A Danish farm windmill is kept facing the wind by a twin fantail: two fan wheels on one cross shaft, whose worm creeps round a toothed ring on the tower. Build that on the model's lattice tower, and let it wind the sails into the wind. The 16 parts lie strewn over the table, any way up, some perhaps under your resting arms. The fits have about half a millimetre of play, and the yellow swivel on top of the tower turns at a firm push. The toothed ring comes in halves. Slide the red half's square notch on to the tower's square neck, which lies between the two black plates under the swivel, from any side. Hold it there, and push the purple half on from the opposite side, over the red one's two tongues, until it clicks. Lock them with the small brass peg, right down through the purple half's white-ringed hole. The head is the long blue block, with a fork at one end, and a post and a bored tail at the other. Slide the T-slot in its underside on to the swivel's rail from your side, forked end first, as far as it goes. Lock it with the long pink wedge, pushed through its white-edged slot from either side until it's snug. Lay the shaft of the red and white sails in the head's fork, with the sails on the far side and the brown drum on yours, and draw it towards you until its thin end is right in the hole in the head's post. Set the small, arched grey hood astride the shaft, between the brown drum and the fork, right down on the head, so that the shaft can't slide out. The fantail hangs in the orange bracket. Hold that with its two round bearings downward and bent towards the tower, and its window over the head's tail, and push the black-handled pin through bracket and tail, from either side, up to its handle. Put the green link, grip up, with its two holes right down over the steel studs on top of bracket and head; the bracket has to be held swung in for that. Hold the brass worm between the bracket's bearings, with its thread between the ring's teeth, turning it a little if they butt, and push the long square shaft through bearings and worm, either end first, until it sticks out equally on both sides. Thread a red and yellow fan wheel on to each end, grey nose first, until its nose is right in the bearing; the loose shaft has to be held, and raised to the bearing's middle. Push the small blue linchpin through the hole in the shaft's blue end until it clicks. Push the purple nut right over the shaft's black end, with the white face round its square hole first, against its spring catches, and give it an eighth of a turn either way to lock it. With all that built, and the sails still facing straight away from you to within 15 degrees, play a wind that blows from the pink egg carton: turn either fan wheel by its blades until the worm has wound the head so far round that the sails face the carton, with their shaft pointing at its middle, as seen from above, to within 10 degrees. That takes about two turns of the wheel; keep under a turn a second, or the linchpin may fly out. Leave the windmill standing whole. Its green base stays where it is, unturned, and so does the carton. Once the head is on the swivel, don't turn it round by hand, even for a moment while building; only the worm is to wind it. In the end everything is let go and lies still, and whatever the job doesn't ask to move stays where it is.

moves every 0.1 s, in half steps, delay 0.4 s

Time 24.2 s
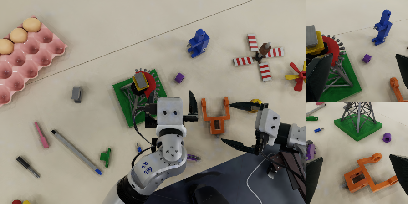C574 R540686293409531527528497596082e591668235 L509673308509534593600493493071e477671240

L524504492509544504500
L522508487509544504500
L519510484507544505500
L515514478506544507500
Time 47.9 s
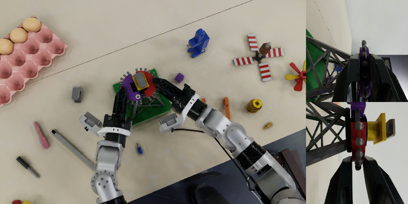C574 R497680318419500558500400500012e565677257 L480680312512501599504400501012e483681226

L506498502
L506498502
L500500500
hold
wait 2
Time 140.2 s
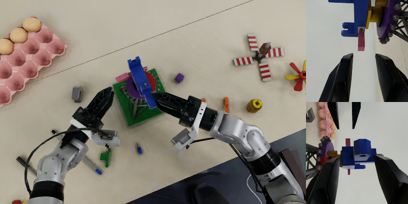C574 R498667302407502537498400501041e570678252 L474672308556500583504600498027e450652232

R543494506491510514500 L473500505490484481540
R547502518480518520500 L463504503486480475540
R556514528472526523500 L457506501480478469540
R555516534470528523500 L456504498481478467521
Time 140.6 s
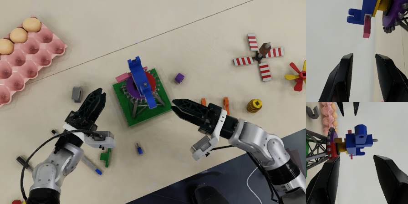C574 R509668299408501539501400505041e577677246 L469671308549498587513599495027e449652229

R555516536470528523500 L457506494479480466508
R553518535470528523500 L458508492479480466500
R553520535467528524500 L460508491477482465500
R554520533468528522500 L463508490478484464500
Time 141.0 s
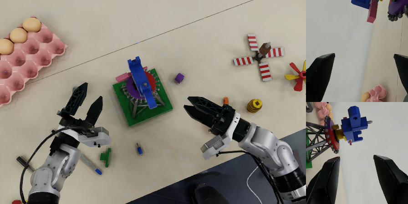C574 R517668301413496549513402515041e579677240 L464671308539500592528595488077e448653227

R554522533468528522500 L465506486478486464500
R554522533468528522500 L468506483478488462500
R552522531468528522500 L472502479478492462500
R553524529466528521500 L479500477478494462500
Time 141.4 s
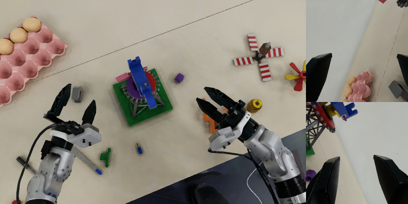C574 R525671307423494563530409529041e578678236 L457673307529505595548585480081e447652224

R553522529468528522500 L485496473479498460500
R551520528468526522500 L492494469479502460500
R551520530468526522500 L498490465482506459500
R551518530470526523500 L504486461483508459500
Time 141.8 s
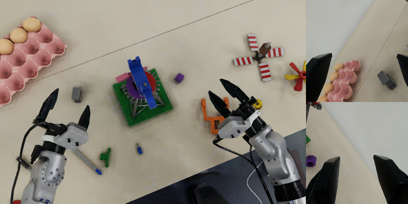C574 R535675313437499578550423539041e576679234 L452674303525514596569567472081e445649220

R551520530470528523500 L511482459485512460500
R551520528468528522500 L516476459490514460500
R549520527468526522500 L521472457490516460500
R550520526468526522500 L522470455489518462500
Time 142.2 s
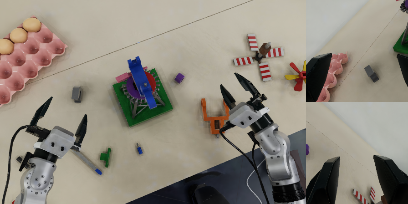C574 R543678318449505586565437542041e574680233 L451673298530519593580547464081e444646216

R550522526468526522500 L527464451493522463500
R550522526468526522500 L533460448495524464500
R552524526468526522500 L538452446498528467500
R554524527466526521500 L542448445499530470500
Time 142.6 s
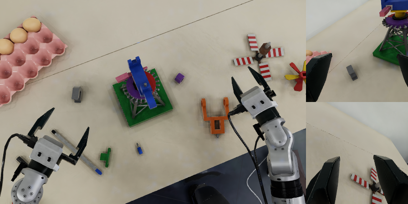C574 R551680323462515591580455540041e571681236 L454670291543518589586524454081e443642211

R554528527466528521500 L527464463501520481500
R555530525466528521500 L513482483501510492500
R551530524469526518500 L501496496
R545526522473522515500 L497500497
